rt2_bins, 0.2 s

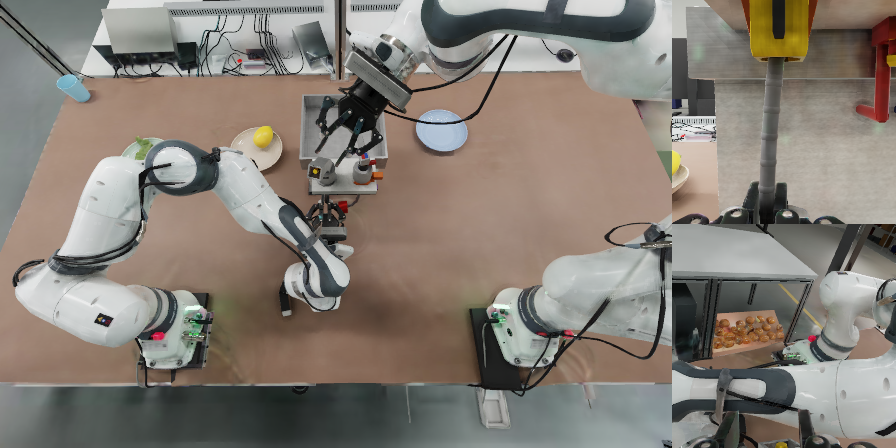R 277 37 453, -63 58 -51, 49 81 33, 40. L 348 58 117, 100 2 2, 2 -100 0, 9. Camera -54 20 937, 35 1 -94, -1 -100 -1

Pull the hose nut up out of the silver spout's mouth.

0 128 128 128 128 128 128 136 128 128 132 128 128 128 254
